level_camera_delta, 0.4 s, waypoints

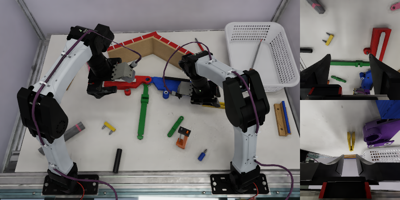R 242 875 492, 36 93 -6, 18 -1 98, 42. L -202 758 497, 16 99 -2, 7 1 100, 87. Camera 929, -3 87 50, 100 3 0

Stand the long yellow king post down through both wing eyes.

R502516508500497504499 L500500500500500500501
